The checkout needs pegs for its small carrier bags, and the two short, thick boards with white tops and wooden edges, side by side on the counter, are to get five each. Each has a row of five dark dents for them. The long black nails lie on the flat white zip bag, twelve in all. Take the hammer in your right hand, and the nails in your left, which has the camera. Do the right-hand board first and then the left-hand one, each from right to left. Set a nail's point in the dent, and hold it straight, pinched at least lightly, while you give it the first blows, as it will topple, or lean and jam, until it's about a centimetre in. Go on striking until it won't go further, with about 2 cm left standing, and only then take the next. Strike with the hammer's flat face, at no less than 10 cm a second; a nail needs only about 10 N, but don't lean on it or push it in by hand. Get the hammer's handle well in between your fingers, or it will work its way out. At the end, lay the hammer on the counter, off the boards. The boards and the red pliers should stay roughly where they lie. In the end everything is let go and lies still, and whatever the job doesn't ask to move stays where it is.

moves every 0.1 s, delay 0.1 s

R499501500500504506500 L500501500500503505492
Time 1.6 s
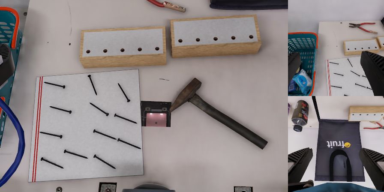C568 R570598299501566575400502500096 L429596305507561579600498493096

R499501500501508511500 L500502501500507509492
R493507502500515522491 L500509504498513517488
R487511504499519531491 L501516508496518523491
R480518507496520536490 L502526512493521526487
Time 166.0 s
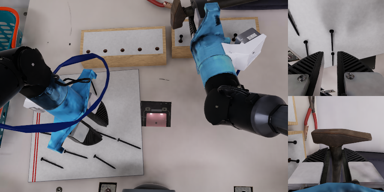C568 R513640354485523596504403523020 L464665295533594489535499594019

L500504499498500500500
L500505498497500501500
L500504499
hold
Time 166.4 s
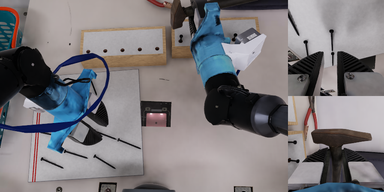C568 R513640354485523596504403523020 L464666295533594488535499594019

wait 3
L500494501503500499500
L500489501506500498500
L500495500503500499500
L500504499498500500500
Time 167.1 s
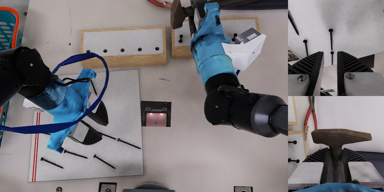C568 R513640354485523596504403523020 L464665295533594489535498594019

L500506498497500501500
L500504498
hold
hold
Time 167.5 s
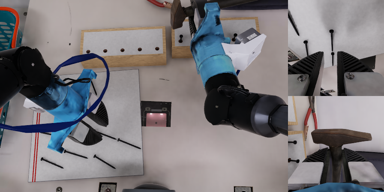C568 R513640354485523596504403523020 L464666295533594488535499594019

hold
L500495500502500499500
L500490500505500498500
L500496500502500499500
L500504498498500500500
L500506498497500501500
L500505498
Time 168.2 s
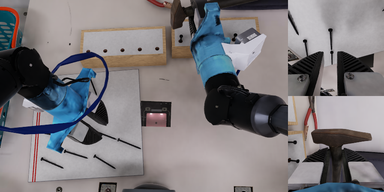C568 R513640354485523596504403523020 L464665295533594489535498594019

hold
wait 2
L500495500502500499500
L500489500505500498500
L500496499502500499500
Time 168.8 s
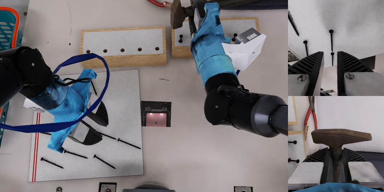C568 R513640354485523596504403523020 L464665295533594489535498594019

L500504498498500500500
L500506497496500501500
L500504498
hold
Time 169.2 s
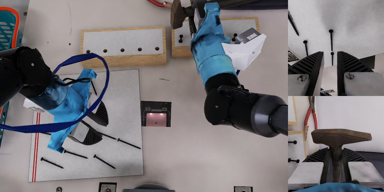C568 R513640354485523596504403523020 L464666295533594489535499594019

hold
hold
hold
hold
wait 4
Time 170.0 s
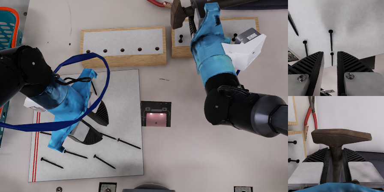C568 R513640354485523596504403523020 L464666295533594488535499594019

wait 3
L500495500503500499500
L500490500506500498500
L500496500503500499500
L500505498498500500500
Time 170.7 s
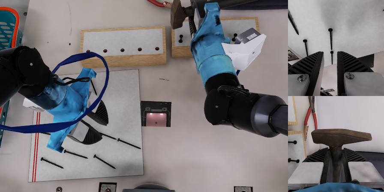C568 R513640354485523596504403523020 L464664295534594490535497594019

L500507498497500501500
L500505498
L500502499
hold
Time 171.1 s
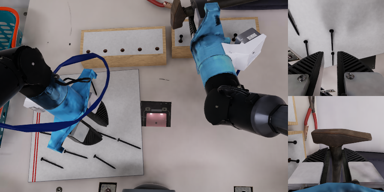C568 R513640354485523596504403523020 L464666295533594488535500594019

hold
L500496500503500499500
L500490501506500498500
L500496500503500499500
L500505499498500500500
L500507499497500501500
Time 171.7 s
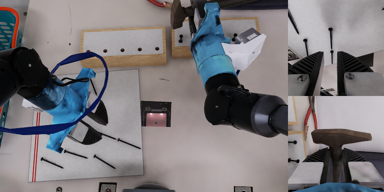C568 R513640354485523596504403523020 L464664295534594490535497594019

L500505499
hold
hold
hold
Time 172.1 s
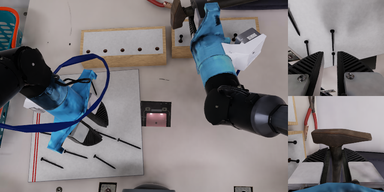C568 R513640354485523596504403523020 L464666295533594488535500594019

L500500501503506500500
L500499501505512501500
L500497501509523502500
L500496501512532502500
L500495501514538503500
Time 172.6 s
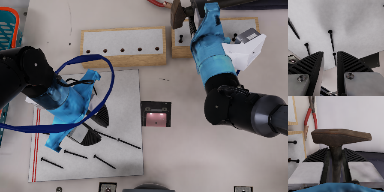C568 R513640354485523596504403523020 L463666295531594488544497590019

L500495500514540503500
L500494499513540504500
L500494499513540504500
L501493500512541504500
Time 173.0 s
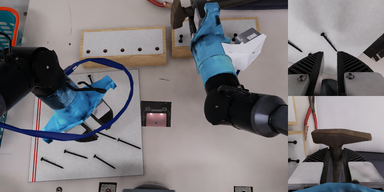C568 R513640354485523596504403523020 L463665295522597490581488558019

L501493500512541504500
L501493500511541504500
L501494500510541504500
L501494500510541505500
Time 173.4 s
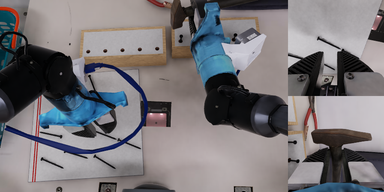C568 R513640354485523596504403523020 L463665295514599492598487515019

L501495500509542505500
L501495500508542505500
L501496501508542506500
L501497501507541506500
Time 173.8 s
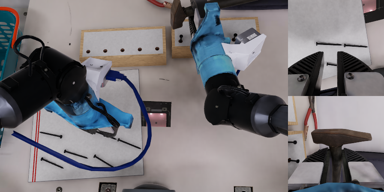C568 R513640354485523596504403523020 L464664295507600496596492474019

L501497501506541507500
L501498501505541507500
L501499500504541508500
L501500500503541509500
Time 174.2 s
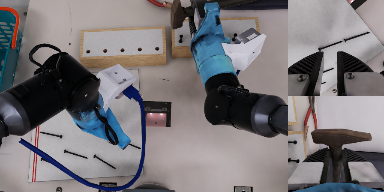C568 R513640354485523596504403523020 L464663295498600501571502430019

L501501500503541510500
L501501501502541510500
L501502501501541511500
L500503501500541511500
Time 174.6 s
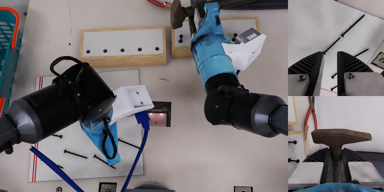C568 R513640354485523596504403523020 L464664295490599507532510406019

L500503501500541512500
L500503501499538512500
L499503500499535512500
L498503500499526509500
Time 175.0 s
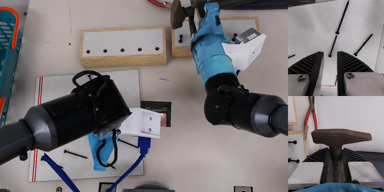C568 R513640354485523596504403523020 L465665296482598513487511401019

L498502500499519507500
L498502499499511505500
L498501498499506503500
L497501498499503502500
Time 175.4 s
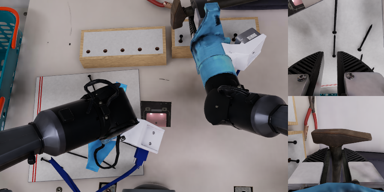C568 R513640354485523596504403523020 L466666296479596516468509406019

L497500498
L497500498
L497500498
L498500498
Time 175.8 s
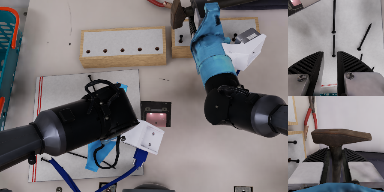C568 R513640354485523596504403523020 L465666296478596516467508406019

hold
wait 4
L500499500501494498500
L500499500501488496500
L500497500502476492500
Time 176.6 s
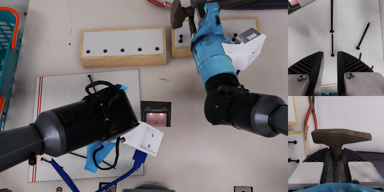C568 R513640354485523596504403523020 L465666295478596516467508406019

L501496500502467488500
L502495500502461486500
L503494501501459486500
L504495501501458486500
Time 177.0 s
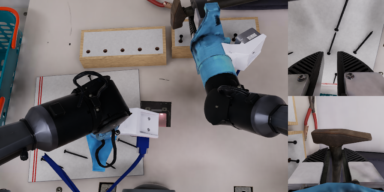C568 R513640354485523596504403523020 L463665295481598511500511401020

L505494502501457486500
L506494504501457486500
L505494504501457487500
L506494504500457488500
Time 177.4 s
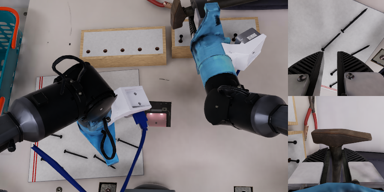C568 R513640354485523596504403523020 L462665294489599503545508411020

L506494505500457488500
L505495505499457488500
L505495505498457489500
L504496505497457490500
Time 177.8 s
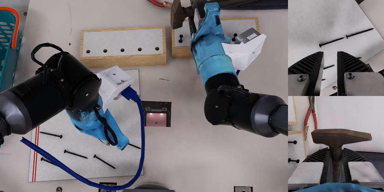C568 R513640354485523596504403523020 L462664294497600498580501440020

L504497505497457490500
L504497505496457491500
L504497505496457491500
L504498506495457492500
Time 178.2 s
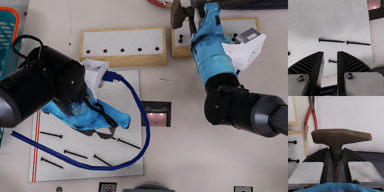C568 R513640354485523596504403523020 L462664294506600493598493482020

L504498506494457492500
L504498506493457492500
L504499506493457493500
L504500506492457494500
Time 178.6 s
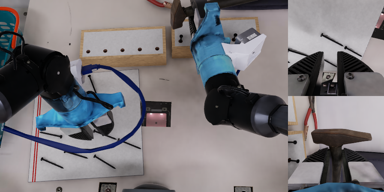C568 R513640354485523596504403523020 L462664293515598489595489528020

L504500507492457494500
L503501507491457494500
L503501507490458495500
L503501507489461495500
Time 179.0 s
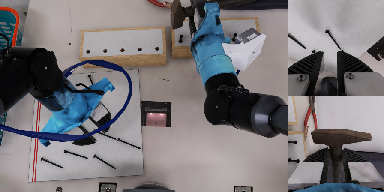C568 R513640354485523596504403523020 L462665293524596487573491568020

L503502507490463496500
L503503506492471497500
L503503505493478497500
L502502506497486498500
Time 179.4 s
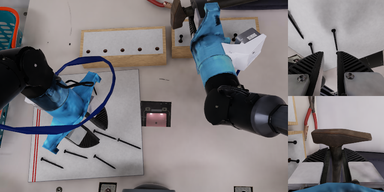C568 R513640354485523596504403523020 L463665293530594486545498589020

L502501506499491498500
L502501506500495499500
L501500506500496499500
L501500506500496499500
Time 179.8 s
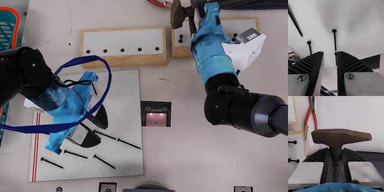C568 R513640354485523596504403523020 L463666294532594486540500592020

L501500506501496499500
L502500506501497499500
L502499504
L501499502
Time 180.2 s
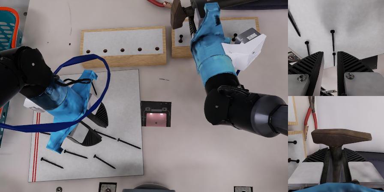C568 R513640354485523596504403523020 L463666295533594487537500593020

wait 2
L500494501503500499500
L500489501506499499500
L500495500503499499500
L500504499498500501500
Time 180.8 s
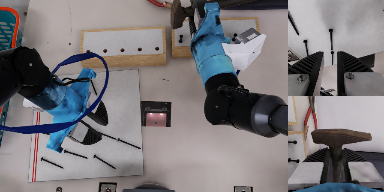C568 R513640354485523596504403523020 L464665295534594490536497593020

L500507497496500501500
L500505497
hold
hold
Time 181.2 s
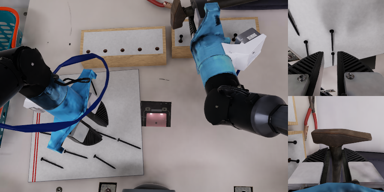C568 R513640354485523596504403523020 L464666295533594488535500594020

hold
L500495500503501499500
L500490500506501499500
L500496500503501500500
L500504499498501501500
L499506498497501501500
